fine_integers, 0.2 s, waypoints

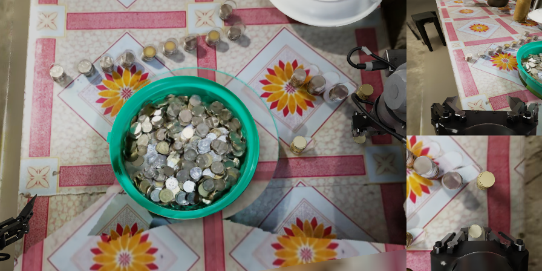R 428 -335 12, 9 0 -100, 5 -100 0, 24. L 296 323 119, 78 -22 -59, -26 -97 2, 88. Camera 115 -11 989, 31 0 -95, -1 -100 0
42849,-33461,1191,-31350,-714,-1473,2409,29621,32292,11886,26602,-3335,13552,8780

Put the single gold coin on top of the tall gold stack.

42718,-33453,1726,-31351,-716,-1459,2086,29621,32292,11886,26602,-3335,13552,8780
